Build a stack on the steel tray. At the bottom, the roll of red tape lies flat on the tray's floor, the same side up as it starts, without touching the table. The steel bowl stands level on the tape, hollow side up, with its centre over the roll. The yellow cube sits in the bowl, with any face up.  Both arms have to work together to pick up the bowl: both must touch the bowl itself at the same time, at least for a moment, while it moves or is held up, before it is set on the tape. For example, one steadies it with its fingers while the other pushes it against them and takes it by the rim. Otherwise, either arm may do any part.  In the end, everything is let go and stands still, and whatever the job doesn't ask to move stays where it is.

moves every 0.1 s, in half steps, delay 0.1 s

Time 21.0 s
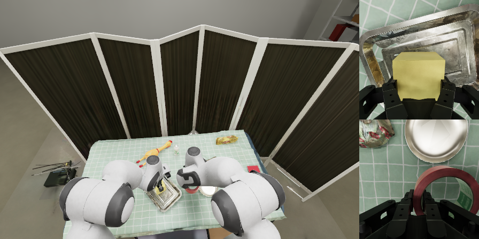C545 R518767373500600502511502401014e551626293 L464776364499600499549499413057e439628292

R416508499 L447442482
R416510501 L432460472
R409510502 L417474465
R434510502 L434484468
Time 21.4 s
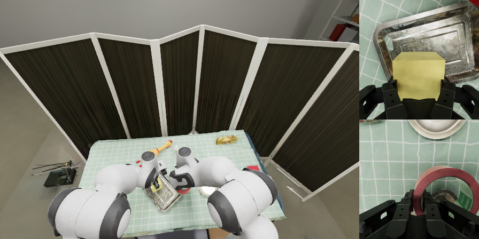C545 R505766372499600502511502401014e548627295 L458768365499600499549500413057e439625284

R431510504 L430488468
R429510504 L428492468
R417508505 L418494467
R437508507 L436494471
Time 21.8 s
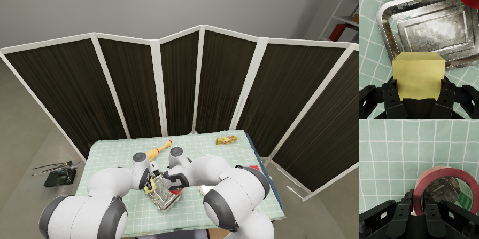C545 R495767372498600501510501401014e545629297 L448767363499600499549500413057e438624280

R433510506500500494490 L434494470
R429512508500500494490 L432494470
R419512507500500494490 L422494469
R437512509500500494490 L440494473
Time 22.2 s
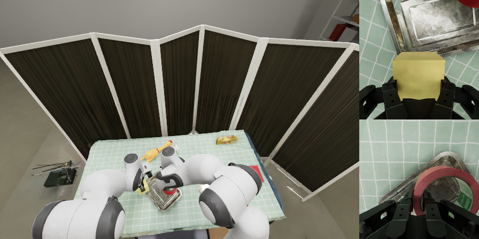C545 R483767371497600500510500401014e541631300 L438767360499600498549499413057e436623278

R441532509501502492490 L440510475
R447548510503502492490 L446522475504502496490
R449558510503502492490 L448530478504504496490
R461552511502502494490 L459528481
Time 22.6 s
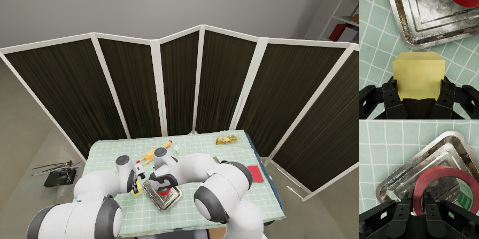C545 R472769370497600499510499401014e537634304 L427768357499600498549499413057e434623277

R475552514504500494490 L473536488
R489550517506500495490 L485542493
R494546520508502495490 L490544495
R497542518508502497490 L490544495
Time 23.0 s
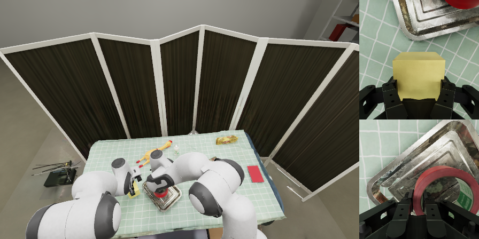C545 R468776370498600497511497401014e533638309 L422771356500600499549499413057e433624279

R497536516508502497490 L488540495
R499528516508500497490 L488530495
R499526516508500495490 L488526495
R499526516508500495490 L490524497
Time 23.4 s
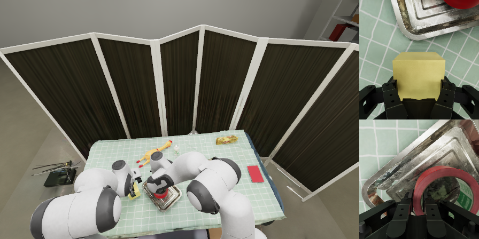C545 R467780370498600497510497401014e532640312 L422775355500600498549498413057e432625283

R499528516508502497490 L492526497
R499528516508502497490 L492526497
R501524516508500497490 L492522497
R501518514508500497490 L490518497
